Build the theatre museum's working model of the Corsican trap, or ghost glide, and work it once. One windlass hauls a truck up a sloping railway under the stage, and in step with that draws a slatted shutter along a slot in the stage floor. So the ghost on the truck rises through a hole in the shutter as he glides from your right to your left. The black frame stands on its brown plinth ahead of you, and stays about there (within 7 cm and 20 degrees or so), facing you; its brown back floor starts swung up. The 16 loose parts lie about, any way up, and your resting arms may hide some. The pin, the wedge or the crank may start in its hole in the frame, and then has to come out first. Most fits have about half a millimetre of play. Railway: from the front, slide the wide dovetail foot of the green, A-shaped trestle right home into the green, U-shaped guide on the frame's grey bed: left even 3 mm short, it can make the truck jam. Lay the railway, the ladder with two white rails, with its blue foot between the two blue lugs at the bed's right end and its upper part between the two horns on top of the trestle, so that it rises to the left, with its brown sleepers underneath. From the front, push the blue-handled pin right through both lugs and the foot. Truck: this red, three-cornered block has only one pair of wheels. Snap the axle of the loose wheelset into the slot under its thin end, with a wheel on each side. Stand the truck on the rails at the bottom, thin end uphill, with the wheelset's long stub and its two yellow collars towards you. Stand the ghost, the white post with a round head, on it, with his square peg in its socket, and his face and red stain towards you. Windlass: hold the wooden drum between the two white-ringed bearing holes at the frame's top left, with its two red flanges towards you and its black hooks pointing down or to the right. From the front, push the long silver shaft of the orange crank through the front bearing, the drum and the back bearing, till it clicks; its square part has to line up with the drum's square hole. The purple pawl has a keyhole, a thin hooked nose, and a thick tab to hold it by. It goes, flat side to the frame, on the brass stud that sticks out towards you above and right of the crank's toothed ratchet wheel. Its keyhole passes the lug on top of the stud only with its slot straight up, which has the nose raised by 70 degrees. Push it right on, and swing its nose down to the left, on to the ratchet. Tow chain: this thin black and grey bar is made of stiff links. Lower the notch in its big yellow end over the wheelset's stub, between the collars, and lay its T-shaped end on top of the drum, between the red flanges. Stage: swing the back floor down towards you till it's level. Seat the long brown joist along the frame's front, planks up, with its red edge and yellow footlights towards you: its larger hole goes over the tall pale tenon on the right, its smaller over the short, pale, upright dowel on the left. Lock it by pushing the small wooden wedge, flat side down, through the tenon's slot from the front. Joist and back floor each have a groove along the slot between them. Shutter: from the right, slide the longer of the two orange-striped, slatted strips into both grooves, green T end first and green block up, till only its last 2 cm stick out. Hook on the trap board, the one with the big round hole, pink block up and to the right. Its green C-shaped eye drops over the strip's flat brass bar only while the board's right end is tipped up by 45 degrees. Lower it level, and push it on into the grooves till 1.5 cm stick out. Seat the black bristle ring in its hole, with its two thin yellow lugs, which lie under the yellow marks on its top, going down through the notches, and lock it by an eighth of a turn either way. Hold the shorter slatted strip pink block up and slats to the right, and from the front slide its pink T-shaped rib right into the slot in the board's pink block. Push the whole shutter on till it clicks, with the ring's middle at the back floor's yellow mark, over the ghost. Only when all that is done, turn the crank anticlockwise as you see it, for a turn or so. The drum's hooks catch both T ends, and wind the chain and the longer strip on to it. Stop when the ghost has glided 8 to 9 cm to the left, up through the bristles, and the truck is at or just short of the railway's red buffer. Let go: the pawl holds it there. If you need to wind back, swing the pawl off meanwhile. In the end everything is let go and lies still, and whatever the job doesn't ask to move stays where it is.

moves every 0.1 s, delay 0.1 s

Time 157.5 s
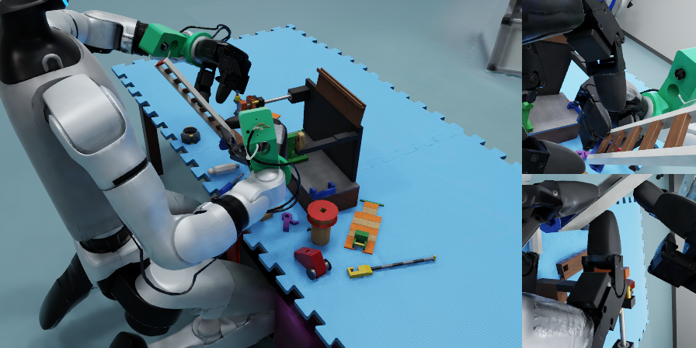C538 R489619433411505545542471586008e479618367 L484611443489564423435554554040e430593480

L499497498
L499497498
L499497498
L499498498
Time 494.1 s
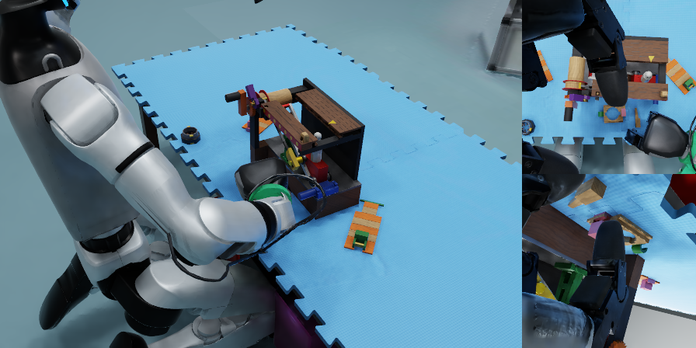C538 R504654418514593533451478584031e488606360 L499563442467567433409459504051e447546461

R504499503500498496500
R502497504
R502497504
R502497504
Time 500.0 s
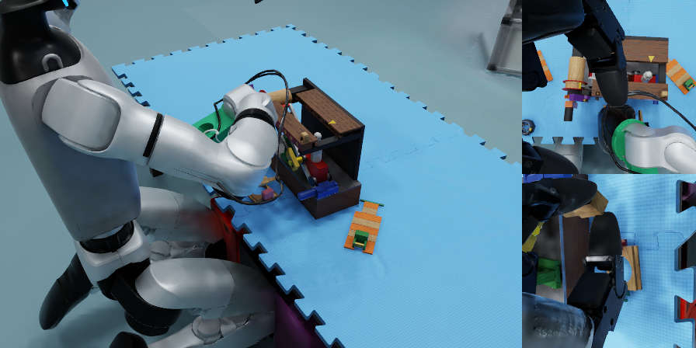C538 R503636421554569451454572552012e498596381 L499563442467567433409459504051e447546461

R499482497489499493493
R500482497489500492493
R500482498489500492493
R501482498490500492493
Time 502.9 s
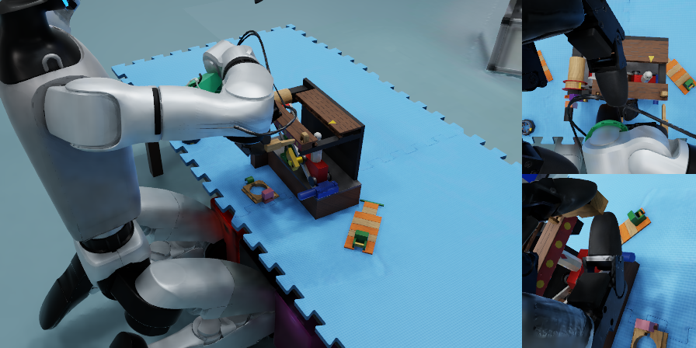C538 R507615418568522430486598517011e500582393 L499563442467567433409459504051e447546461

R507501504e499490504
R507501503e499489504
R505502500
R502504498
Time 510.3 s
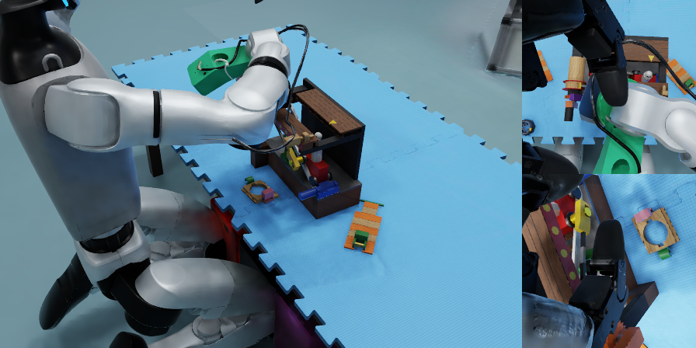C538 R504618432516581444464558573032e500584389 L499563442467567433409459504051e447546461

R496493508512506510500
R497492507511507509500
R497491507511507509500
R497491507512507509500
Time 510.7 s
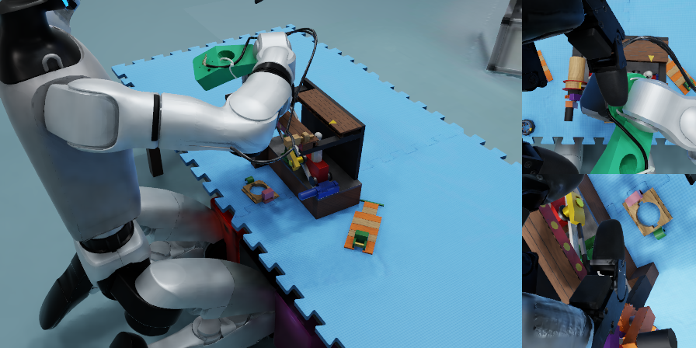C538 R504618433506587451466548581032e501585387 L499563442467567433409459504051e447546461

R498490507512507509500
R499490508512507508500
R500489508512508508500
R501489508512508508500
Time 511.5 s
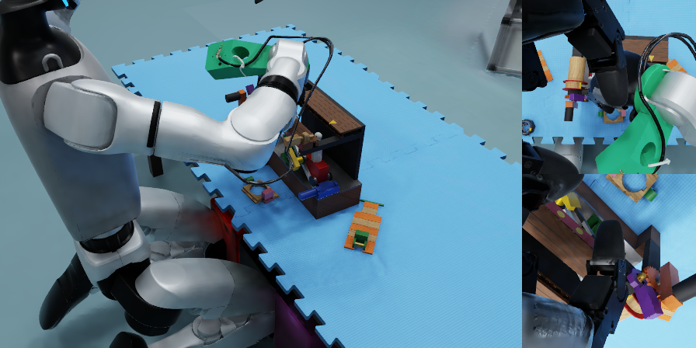C538 R505616437483595473480523595032e501588382 L499563442467567433409459504051e447546461

R504489506512509507500
R505489505511509507500
R505488506512509507500
R506488506512509506500
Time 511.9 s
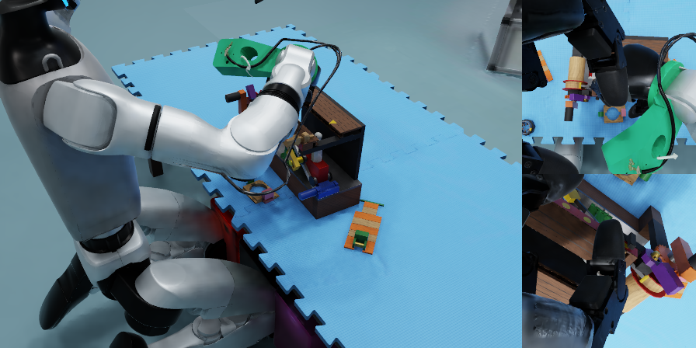C538 R507615438472595487491511599032e501590380 L499563442467567433409459504051e447546461

R508488505512510506500
R509488504512510506500
R511488504513512507500
R513488503514513507500
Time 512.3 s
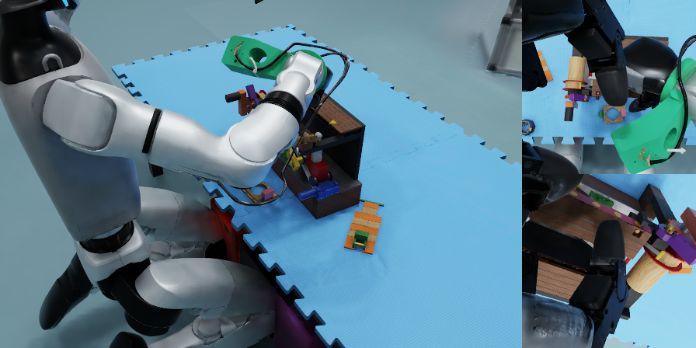C538 R511614439466594502505500600032e500592378 L499563442467567433409459504051e447546461

R514489503514514507500
R515489502513514506500
R515489501513514506500
R516489500512514506500
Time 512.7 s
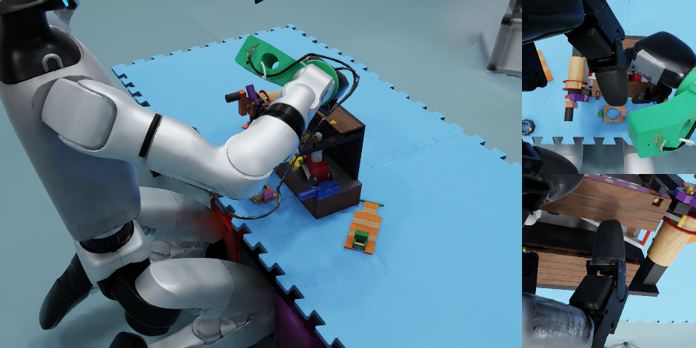C538 R516613439461590520524489596032e499594375 L499563442467567433409459504051e447546461

R517489499512514505500
R517490498511514505500
R516491497510513504500 L503514499502504500500
R514492497509511503500 L507529498504509499500
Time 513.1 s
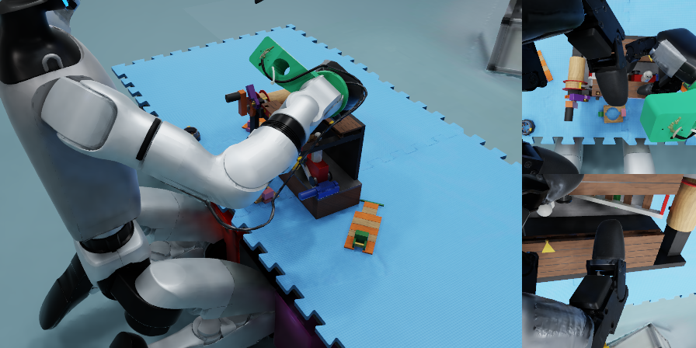C538 R522613438461585536541481589032e498596373 L499563442467567434409459504051e448547462

R512492498508509502500 L509538496505512499500
R511492498507508502500 L509538494504513497500
R511493497507509502500 L509538493503514494500
R510494497507508503500 L509537493502514493500
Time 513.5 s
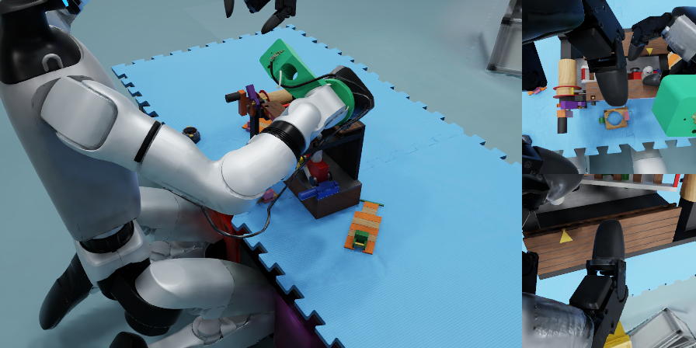C538 R526613437463582545552478582032e497598372 L502578441459570442410459515051e450553464

R510494496507508502500 L508534491501513490500
R509492497506507502500 L508528491500511489500
R508493497505506501500 L506523491499509489500
R506493498505505501500 L506517492498507491500
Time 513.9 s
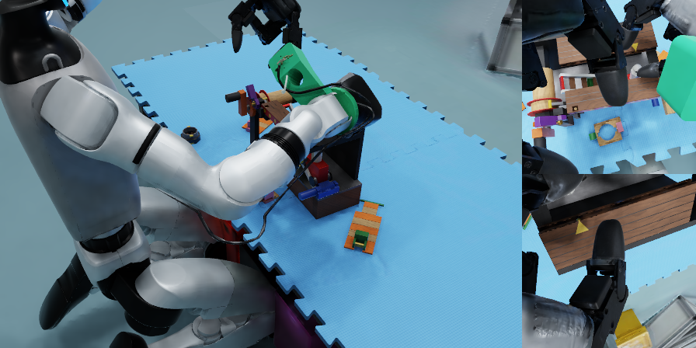C538 R529614436466579551560476577032e497599371 L504589439458574447409467525051e452559467

R505494498505504501500 L504513493498506491500
R505494498505504501500 L504509495497504491500
R504493499504503500500 L503507495497503491500
R504494499504503500500 L503505495497503492500
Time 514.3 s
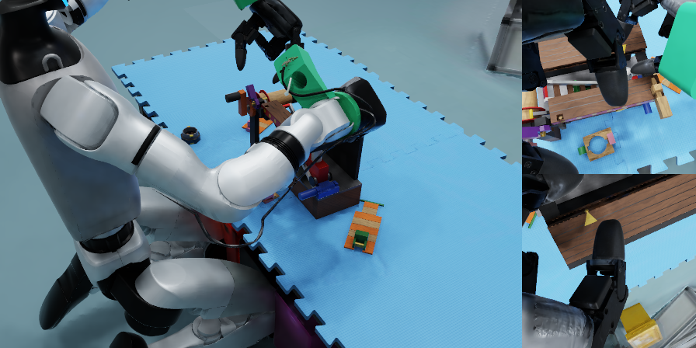C538 R531614435468577556565475572032e496600370 L505596438463576447408476530051e452563470

R503494499504502500500 L503504495498503493500
R502494500504502500500 L503504495498502494500
R502494500503502501500 L503504495498502494500
R502494500503501501500 L502502496498502494500
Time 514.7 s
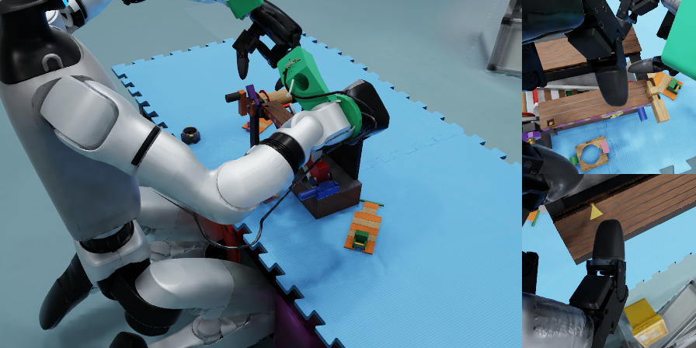C538 R532614434470576558568475569032e496600370 L506599437466577446407482532051e451565471

R500494501503500500500 L501499497498502495500
R499493501503499499500 L500497497499501497500
R498492502503499499500 L500496496
R498492502503498499500 L500496497
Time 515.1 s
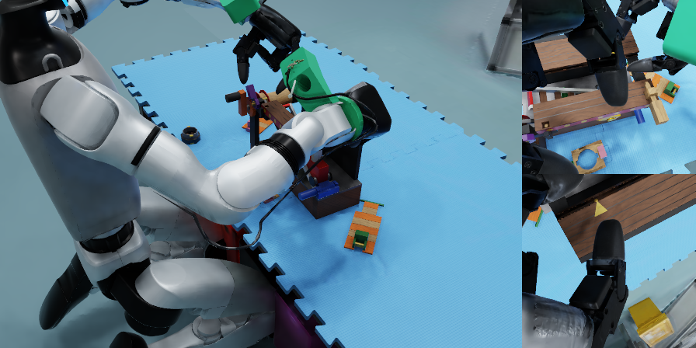C538 R533615434470576558569475568032e496600370 L506600437468578446407484533051e451567471

R498492502503499499500 L501495498
R498494501 L501495497
R499496501 L501496498
L500497498
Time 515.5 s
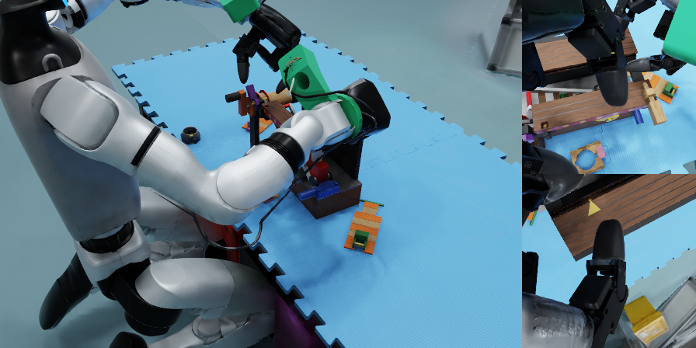C538 R532613434470575559568473568032e496600370 L506599437468578446407485533051e451566471

L500499499
hold
hold
hold
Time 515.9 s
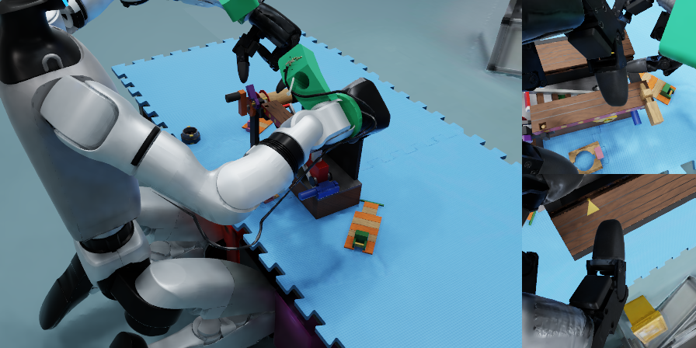C538 R532613434470574560568473568032e496600370 L506599436469578446407486533051e451567472

R505501497501504501500 L503508500497499493500
R510503494503508502500 L505516500494498486500
R514505491504512503500 L504519501493497484500
R515506490504513504500 L503515500494496484500
R514506491503512504500 L503510501496496486500
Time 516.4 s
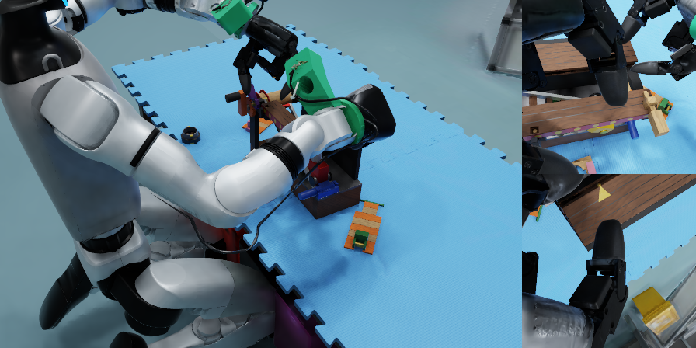C538 R536614432475572565575472560032e495601369 L508604437482578440404500529051e448572475

R513507492503511503500 L502508502496495488500
R511508492502510503500 L501506502497495490500
R509508492502509503500 L500506503497495491500
R509508492501510503500 L499504502497496493500
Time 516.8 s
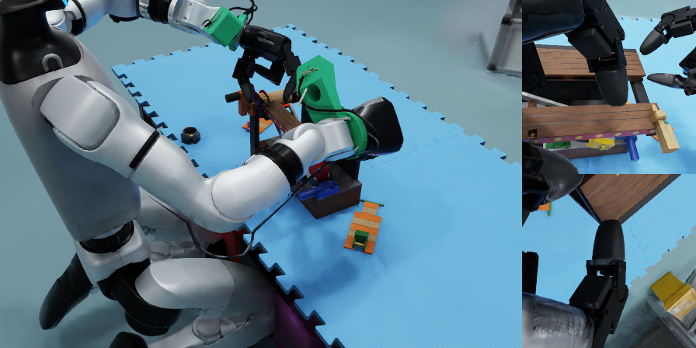C538 R540615429481569570583473549032e494603369 L509607439497577436403515521051e445576477

R509509492501510503500 L499504502497497494500
R509511491501511504500 L499502500498498496500
R509513490501512504500 L499501498
R511518487501515505500 L499500497
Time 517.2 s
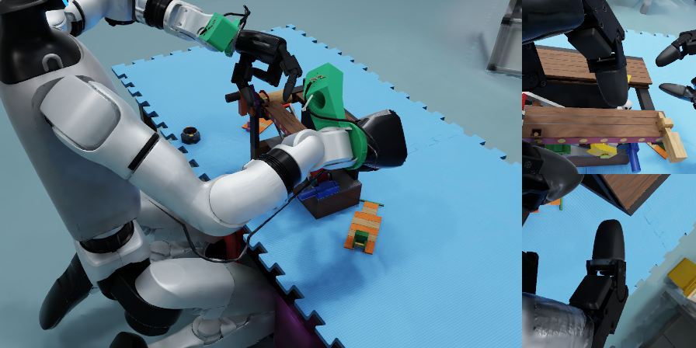C538 R543618426488567573590475537032e493604369 L509608440505575434404521517051e443578478

R512522485500517506500 L498501498
R512528482499519507500 L498501499
R511532480498521508500
R508535479496521508500
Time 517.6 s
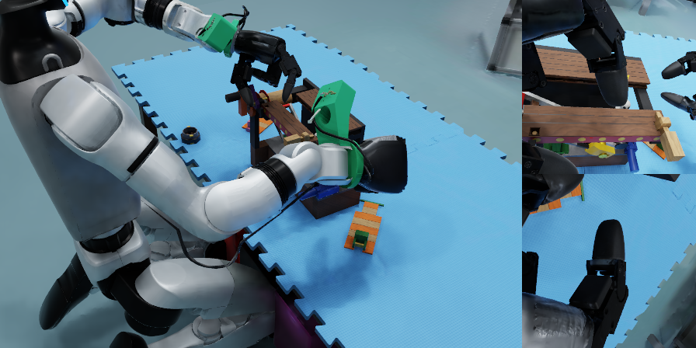C538 R548627420501566575598483514032e491608370 L509608440505575434404522517051e443578478

R505537478495522508500
R502538477493521508500
R499536477493519508500
R498526483494513506500
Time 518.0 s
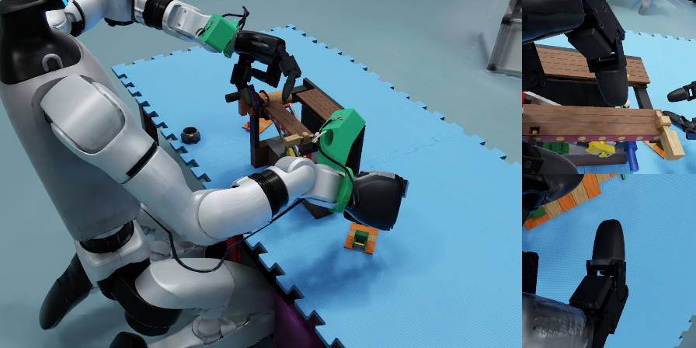C538 R549637414512570571599491491032e488611371 L509609440505575434404522517051e443578478

R496523486494510505500
R495521488494509504500
R494521489494508504500
R494518491494506504500
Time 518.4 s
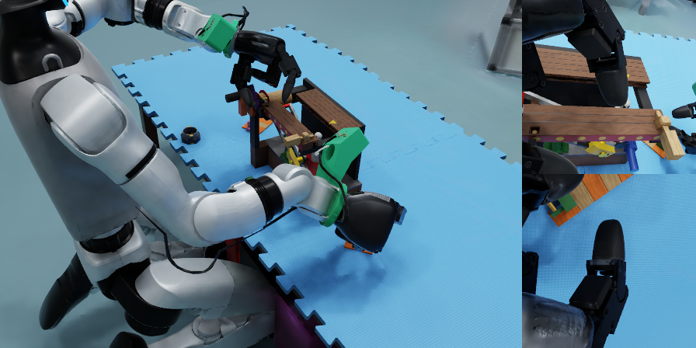C538 R549644409518574565597497477032e487613372 L509609440505575434404522517051e443578478

R495512494495503503500
R495511495495502502500
R495510496496502502500
R495511496496502502500
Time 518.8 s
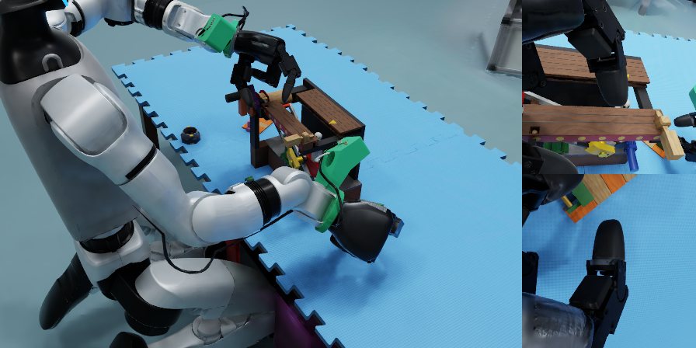C538 R548648406519577561596499471032e486614373 L509608440505575434404522517051e443578478

R494511496496502502500
R494511496496502501500
R494510496495502501500
R496507498496500501500
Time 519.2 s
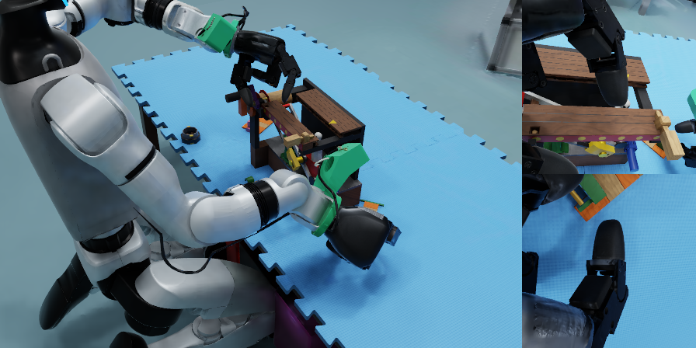C538 R547650405521578558594500466032e485614373 L509609440505575434404522517051e443578478

R496505500497499501500
R497504501497498500500
R497503502497498500500
R497503502497498500500
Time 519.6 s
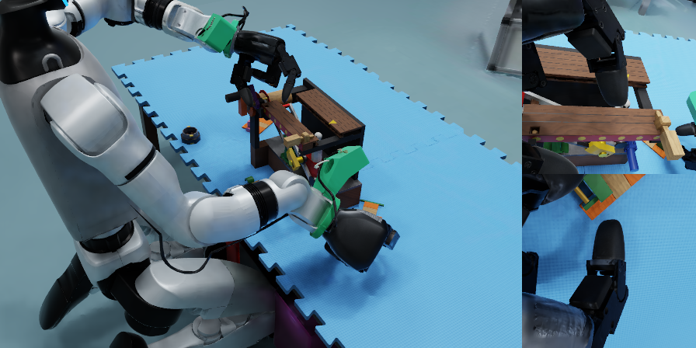C538 R547651404520579558594501465032e485614373 L509609440505575434404522517051e443578478

R497503502498498500500
R498502502
R499501502
hold
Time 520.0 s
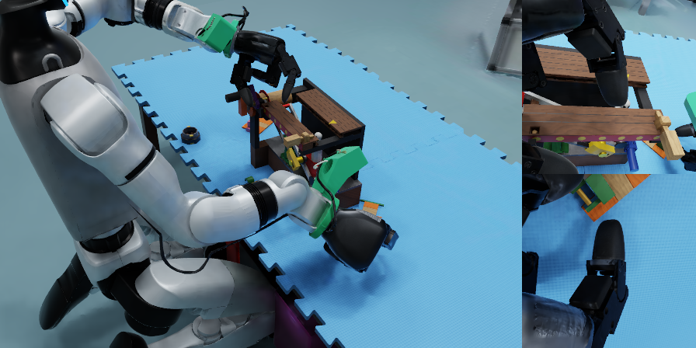C538 R546652404519580557594501467032e485615374 L509608440505575434404522517051e443578478

hold
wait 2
R500504502
R501508505499500500500
R502509506
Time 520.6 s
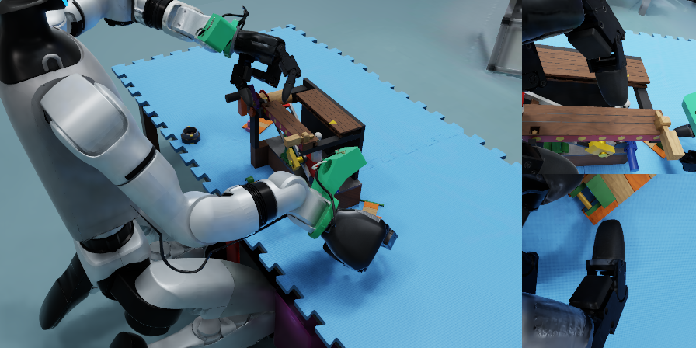C538 R546653405519580557594501467032e485615374 L509608440505575434404522517051e443578478

R503505504
R503504503
R503504504
R502505505
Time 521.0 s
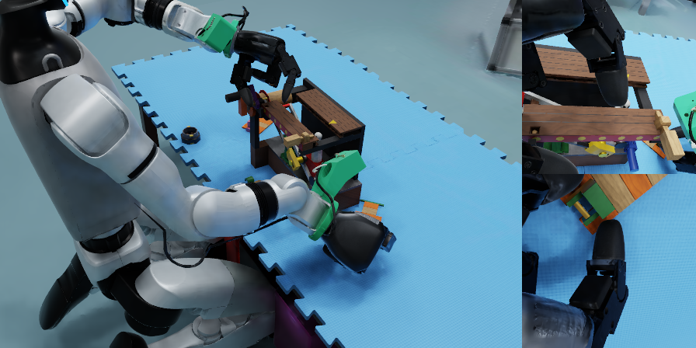C538 R547655407519581556594501467032e486614377 L509609440505575434404522517051e443578478

R502504504500501499494
R502502503500500499494
R502500503
R502500502
